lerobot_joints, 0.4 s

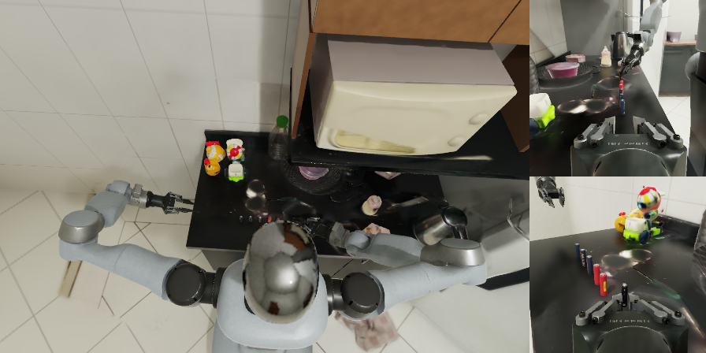R joints -165 -20 73 116 53 21 2, 360 -102 51, 46 78 -42, 86 -50 2, 9. L joints 154 14 -69 -68 -88 -44 88, 359 337 123, 0 -95 -30, -100 0 0, 28. Camera -113 34 1262, 49 1 -87, 6 -100 2
{"right_j1.pos": -165.5, "right_j2.pos": -19.7, "right_j3.pos": 72.7, "right_j4.pos": 115.7, "right_j5.pos": 53.0, "right_j6.pos": 20.5, "right_j7.pos": 1.9, "right_grip.pos": 9, "left_j1.pos": 153.9, "left_j2.pos": 14.1, "left_j3.pos": -69.3, "left_j4.pos": -67.8, "left_j5.pos": -87.8, "left_j6.pos": -43.9, "left_j7.pos": 87.5, "left_grip.pos": 28}

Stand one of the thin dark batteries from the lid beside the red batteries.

{"right_j1.pos": -165.8, "right_j2.pos": -27.3, "right_j3.pos": 68.9, "right_j4.pos": 113.9, "right_j5.pos": 54.7, "right_j6.pos": 23.0, "right_j7.pos": 7.5, "right_grip.pos": 0, "left_j1.pos": 153.9, "left_j2.pos": 14.1, "left_j3.pos": -69.3, "left_j4.pos": -67.8, "left_j5.pos": -87.8, "left_j6.pos": -43.9, "left_j7.pos": 87.5, "left_grip.pos": 28}
